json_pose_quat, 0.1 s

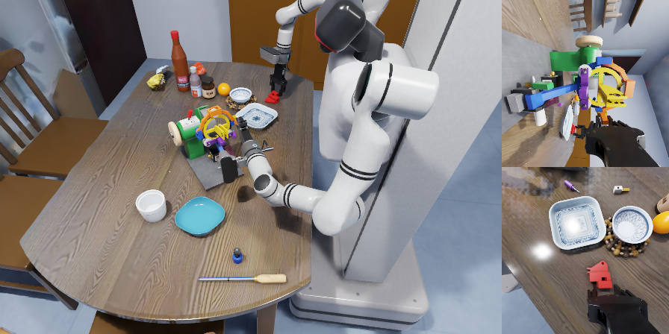R 233 -529 37, 8 8 -99, 74 -67 1, 46. L 323 -90 171, 40 -91 -9, 7 -7 100, 22. Camera 158 725 807, 11 -70 -71, -99 -15 -1
{"right": {"position": [0.233, -0.529, 0.037], "rotation": [0.018, -0.912, -0.406, -0.054], "gripper": 0.046}, "left": {"position": [0.323, -0.090, 0.171], "rotation": [0.664, 0.719, 0.162, 0.126], "gripper": 0.022}}

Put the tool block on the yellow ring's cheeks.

{"right": {"position": [0.234, -0.527, 0.030], "rotation": [0.018, -0.911, -0.408, -0.054]}, "left": {"gripper": 0.021}}
